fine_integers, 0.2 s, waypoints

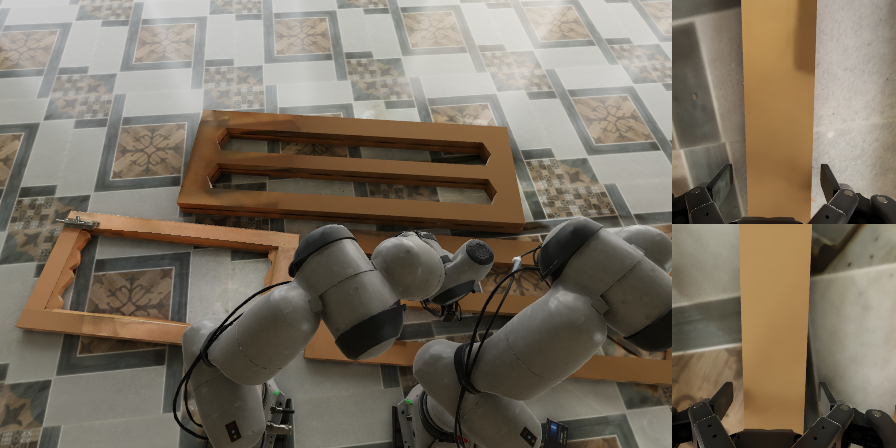R 304 -628 14, 1 -1 -100, -100 0 -1, 89. L 303 -284 11, -2 2 -100, 100 0 -2, 89. Camera -88 34 1187, 48 1 -88, 6 -100 2
30419,-62788,1390,-22251,22159,-157,8911,30297,-28352,1147,-22056,-21972,7,8892

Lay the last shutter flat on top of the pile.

30613,-62524,1299,-22182,22301,75,8918,30734,-28950,1605,-22191,-21965,-132,8879
